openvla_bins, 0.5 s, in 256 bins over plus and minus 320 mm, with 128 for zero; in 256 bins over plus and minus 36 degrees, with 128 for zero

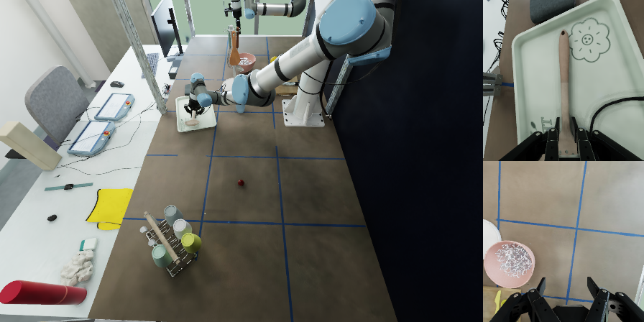R -20 -1092 1736, 11 59 80, -7 -80 60, 88. L -333 -315 1432, -26 50 82, 97 12 23, 27. Camera 999, -1 -58 -81

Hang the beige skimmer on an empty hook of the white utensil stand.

128 128 128 128 128 128 255 128 128 128 128 128 128 54
